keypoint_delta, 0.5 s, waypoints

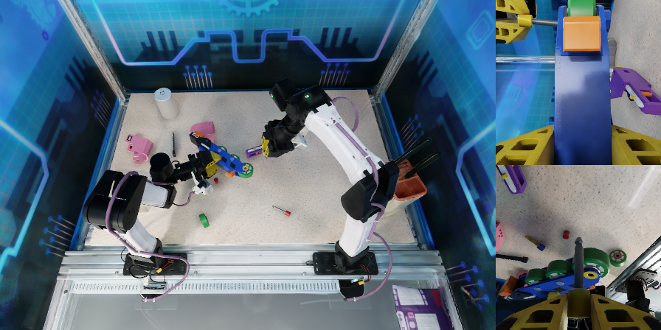R 46 710 453, -44 90 -2, 25 10 -96, 14. L -111 790 465, 93 3 36, -2 100 -4, 33. Camera 951, -1 87 49, 100 2 0

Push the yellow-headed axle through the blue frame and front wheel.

R464491502468479447463472474 L500500500500487500500514499
